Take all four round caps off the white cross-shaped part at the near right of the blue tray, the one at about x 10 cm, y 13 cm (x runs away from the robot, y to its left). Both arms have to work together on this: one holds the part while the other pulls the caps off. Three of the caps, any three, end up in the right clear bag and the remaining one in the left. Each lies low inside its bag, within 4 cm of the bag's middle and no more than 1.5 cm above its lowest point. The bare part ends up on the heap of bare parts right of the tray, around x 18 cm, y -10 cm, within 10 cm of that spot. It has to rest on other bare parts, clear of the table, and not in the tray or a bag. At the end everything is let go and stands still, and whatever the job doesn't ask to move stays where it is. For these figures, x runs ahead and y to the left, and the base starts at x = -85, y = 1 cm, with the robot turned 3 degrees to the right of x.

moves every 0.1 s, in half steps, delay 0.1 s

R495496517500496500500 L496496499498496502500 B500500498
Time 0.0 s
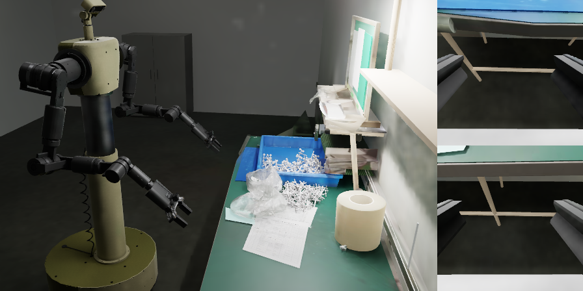C520 R471707603573568492486503401079e338649619 L504706799573567488485499401078e372649826 E500545

R490488528500494500500 L492492499497492507500
R477478560498488500492 L481486497496486513493
R467474586498480500491 L475478496495482517493
R461472601498478500487 L473476494493480519489
R458470604498478500494 L471474494493478521494
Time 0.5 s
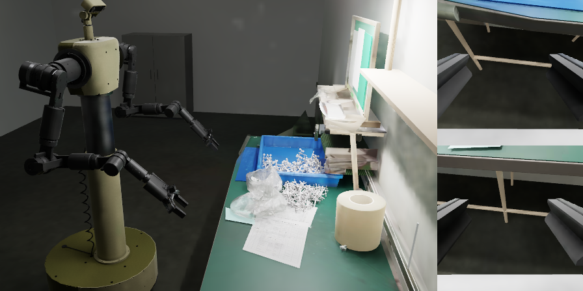C520 R466703619573569499498502400069e333649621 L499703799566574493495495400070e374650820 E500545

R458470608500476500493 L471474494493476521492e536496470
R458470608500476502494 L470472492491476522494e542494481
R458470608498476502490 L471472494493478521490
R460470607498478500494 L470472492493478519494
R460466607498478500491 L470470491493478521491
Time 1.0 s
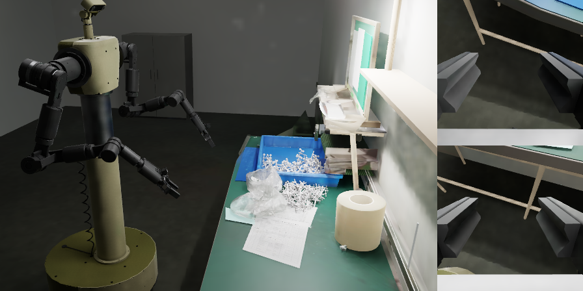C520 R454696648569571515520501402055e325646625 L491696797552586500517491402056e383647811 E500545

R460466607498476500494 L468470493493478521495e538448498
R460466607500476500491 L470468492493478521491e546464507
R460466608500478502495 L471470494493480521495
R460468608498478502491 L472470492493478519491
R461466609498478500494 L468470491493476521495e545476489
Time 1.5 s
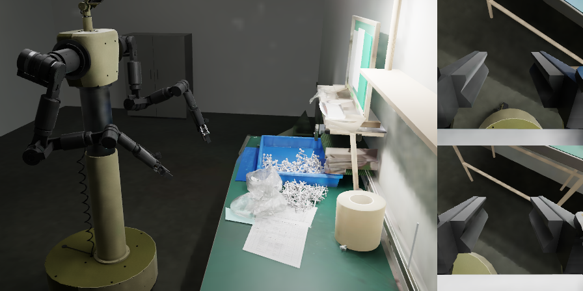C520 R443689678563572529541500409042e321638631 L483689795534594504537490408043e392636807 E500545

R461468609500478500491 L470472491493478521490e553482500
R460468608500476500494e533506491 L470472493493480521494
R462468605498476500490e532504509 L470472491493478521491
R464468607498476500494 L470472489493478521495
R464468607500478500492 L470472491493478519492e543480501
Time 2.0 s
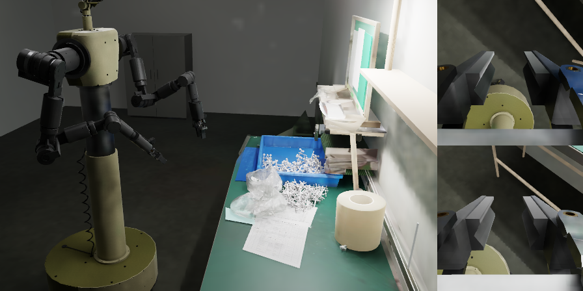C520 R431681707554573541560500420027e325636636 L475682793514599504556495418028e403630803 E500545

R465470601500478500495 L472472490493480519495e540482512
R477478572500484500495 L481480495496486515495
R489482546500492500500 L489486494497490509500
R497490521e520504501 L493494495497494505500
R503494506e519506489 L497500496e506502511
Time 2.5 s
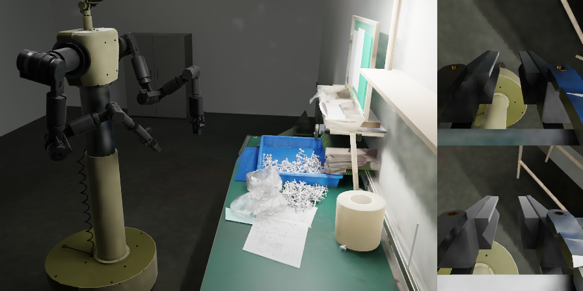C520 R423676727547574548571500430020e329635645 L470677792501600501567500426020e410626802 E500545

R506498497 L498500498e504502514
R504498497
R504496497
R504496499
R504498499
hold
B504498500
B509496500
B513494500
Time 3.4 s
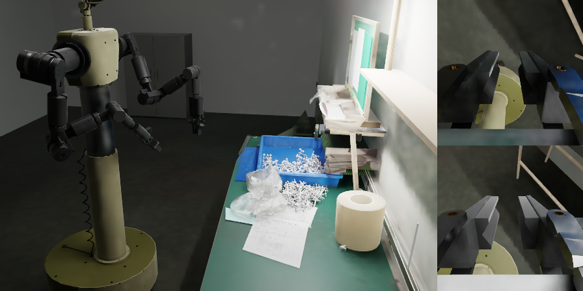C520 R423676727547574548571500430020e331636643 L470677791500600500568500427020e411626803 E500545

B517493500
B518492500
B518492500
B518492500
B518492500
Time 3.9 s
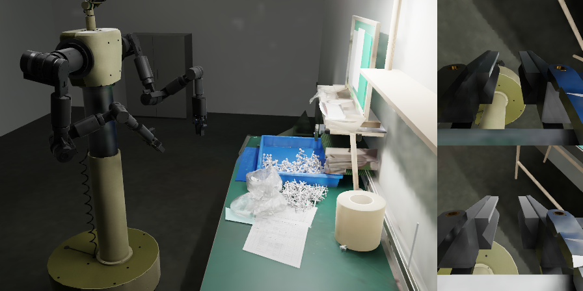C520 R428676724547574548571500430020e336636641 L474677788500600500568500427020e416626801 E500545

B518492500
B518492500
B518491500
B518491500
B518491500
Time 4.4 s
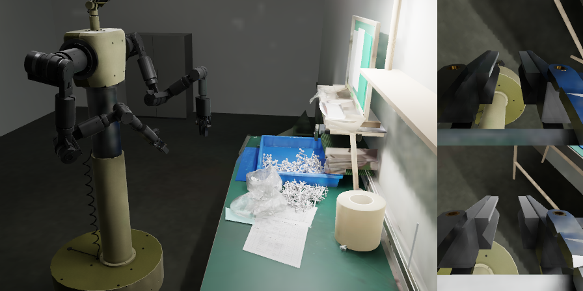C520 R433676721547574548571500430020e341636637 L479677785500600500568500427020e421626797 E500545

B518492500
B518492500
B518492500
B518492500
B519492500
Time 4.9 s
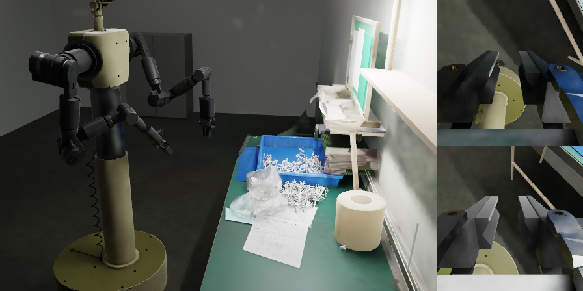C520 R439676718547574548571500430020e346636634 L485677782500600500568500427020e426626794 E500545

B519492500
B519492500
B518491500
B518491500
B518491500
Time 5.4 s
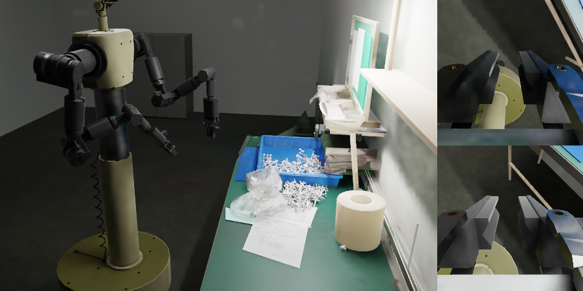C520 R444676714547574548571500430020e352636631 L490677778500600500568500427020e432626790 E500545

B518492500
B518492500
B518492500
B518492500
B518492500
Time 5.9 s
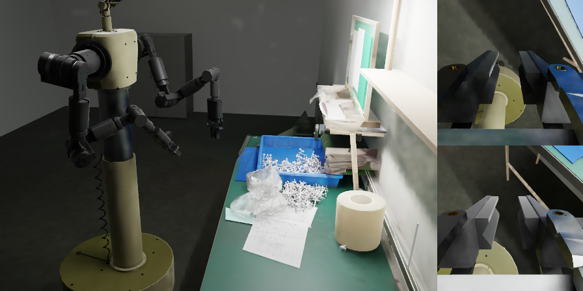C520 R449676711547574548571500430020e357636627 L496677775500600500568500427020e437626787 E500545

B518492500
B518492500
B518491500
B519491500
B519491500
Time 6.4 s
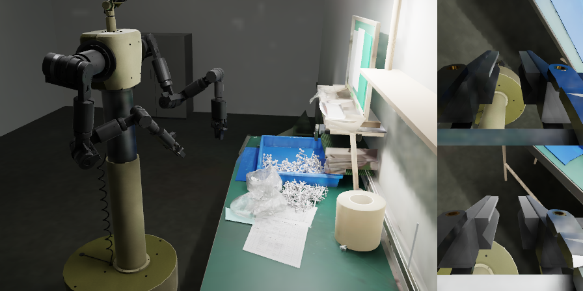C520 R455676707547574548571500430020e362636624 L501677772500600500568500427020e442626784 E500545

B519492500
B518492500
B518492500
B518492500
B518492500
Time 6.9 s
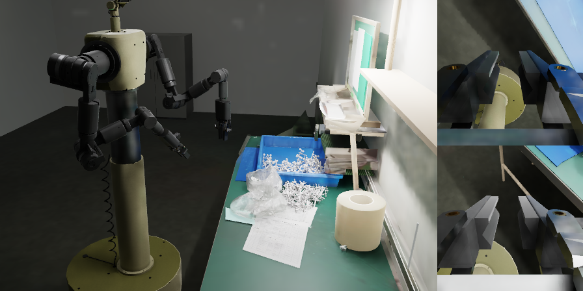C520 R460676704547574548571500430020e368636620 L506677768500600500568500427020e448626780 E500545

B518492500
B518491500
B518491500
B518491500
B518492500
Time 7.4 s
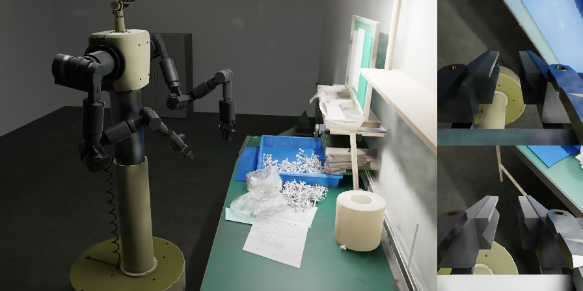C520 R465676701547574548571500430020e373636617 L512677765500600500568500427020e453626777 E500545

B518492500
B518492500
B518492500
B519492500
B519492500
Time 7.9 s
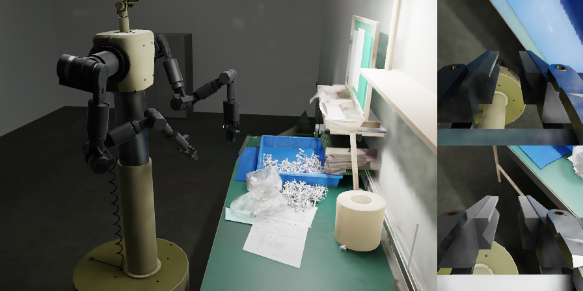C520 R471676697547574548571500430020e378636614 L517677761500600500568500427020e458626773 E500545

B519492500
B518491500
B518491500
B518491500
B518492500
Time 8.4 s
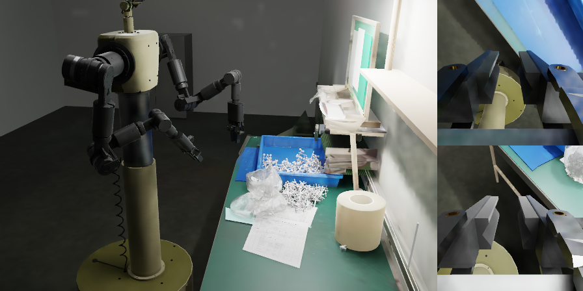C520 R476676694547574548571500430020e384636610 L522677758500600500568500427020e464626770 E500545

B518492500
B518492500
B518492500
B518492500
B518492500
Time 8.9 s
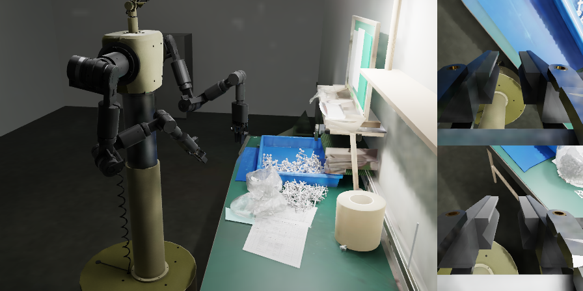C520 R482676690547574548571500430020e389636607 L528677755500600500568500427020e469626767 E500545

B518492500
B518491500
B518491500
B518491500
B519492500
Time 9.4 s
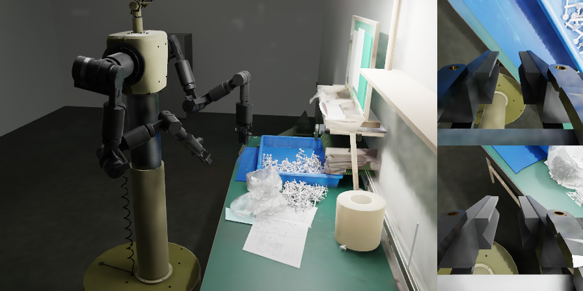C520 R487676687547574548571500430020e395636603 L533677751500600500568500427020e474626763 E500545

B519492500
B519492500
B518492500
B518492500
B518492500
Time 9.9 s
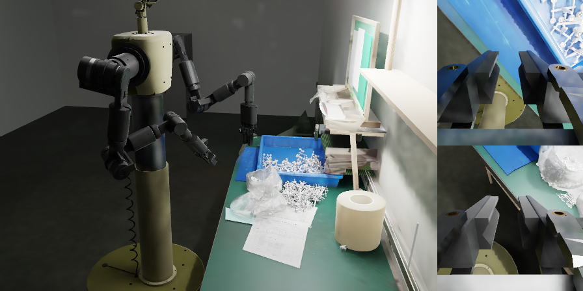C520 R492676684547574548571500430020e400636600 L539677748500600500568500427020e480626760 E500545

B518492500
B518492500
B518491500
B518491500
B518491500
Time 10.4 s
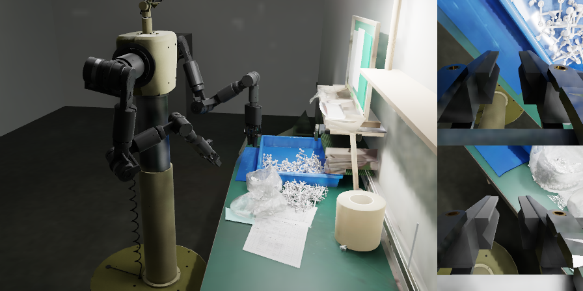C520 R498676680547574548571500430020e405636597 L544677744500600500568500427020e485626757 E500545

B518492500
B518492500
B518492500
B518492500
B518492500
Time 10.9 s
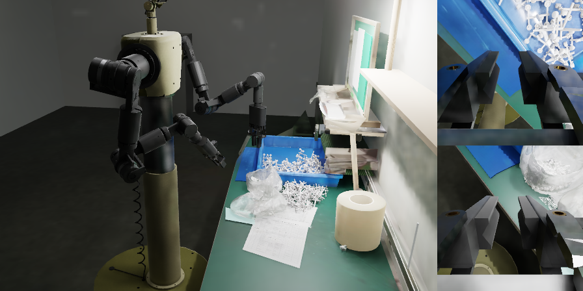C520 R503676677547574548571500430020e411636593 L549677741500600500568500427020e491626753 E500545

B518492500
B518492500
B519491500
B519491500
B519491501
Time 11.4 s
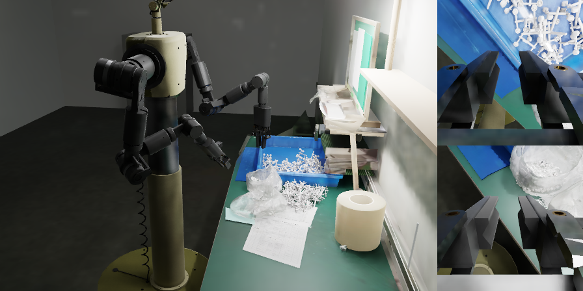C520 R508676673547574548571500430020e416636590 L555677738500600500568500427020e496626750 E500545

B518492500
B518492500
B518492500
B518492500
B518492500
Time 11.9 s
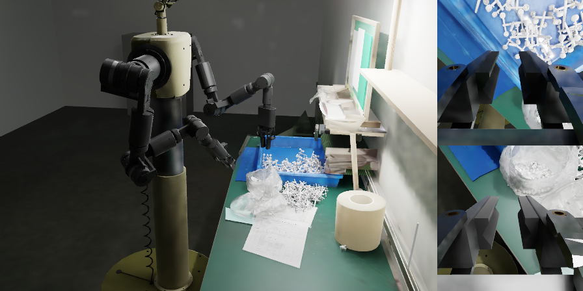C520 R514676670547574548571500430020e421636587 L560677734500600500568500427020e501626746 E500545

B518492500
B518492500
B518491500
B518491500
B518491500
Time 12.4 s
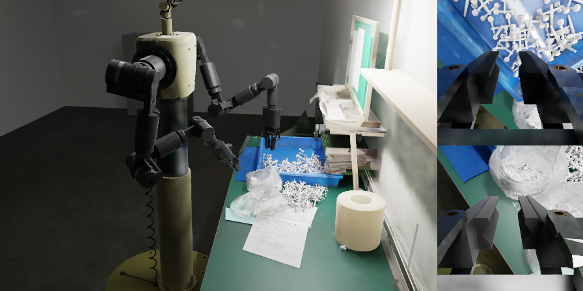C520 R519676667547574548571500430020e427636583 L565677731500600500568500427020e507626743 E500545

B518492500
B518492500
B518492500
B518492500
B514494500
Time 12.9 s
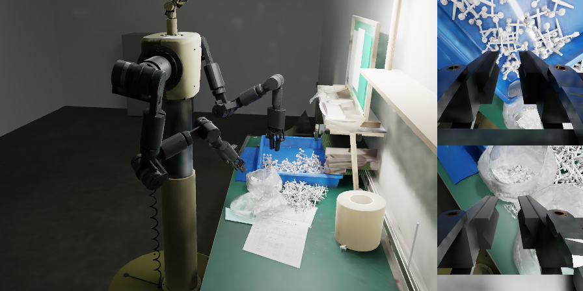C520 R524676663547574548571500430020e432636580 L571677727500600500568500427020e512626740 E500545

B509496500
B505497500
hold
hold
hold
